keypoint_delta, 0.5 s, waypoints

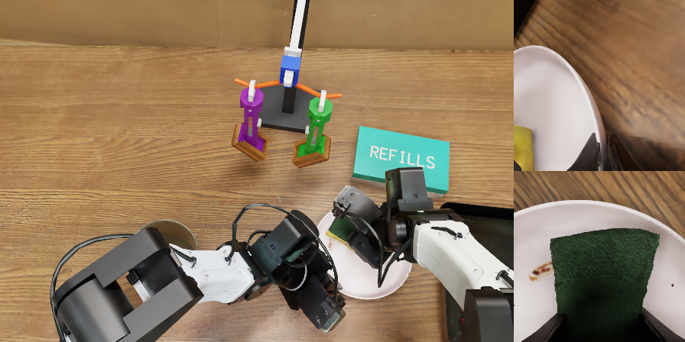R 202 841 293, -23 93 28, 66 -6 75, 40. L 153 851 202, 75 65 -6, -56 59 -58, 7. Camera 867, 1 89 46, 100 -1 0

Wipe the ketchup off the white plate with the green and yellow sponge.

R504510492515497513457503457 L501498500504496503499501498
